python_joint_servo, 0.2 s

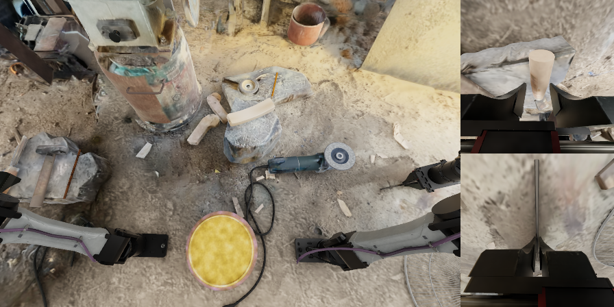R joints -54 115 81 -43 6 22, 226 -626 16, 5 -24 -97, -97 -24 1, 6. L joints 68 128 117 -71 -7 -104, 189 747 79, -6 16 -98, 13 98 15, 54. Camera 66 -3 704, 35 2 -94, 3 -100 -1
right.servo_j([-0.944, 2.000, 1.405, -0.752, 0.101, 0.380])
right.gripper.move(0.006)
left.servo_j([1.194, 2.238, 2.039, -1.239, -0.118, -1.814])
left.gripper.move(0.054)

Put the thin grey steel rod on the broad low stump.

right.servo_j([-0.935, 1.849, 1.429, -0.942, -0.003, 0.369])
right.gripper.move(0.000)
left.servo_j([1.193, 2.157, 2.142, -1.342, -0.041, -1.763])
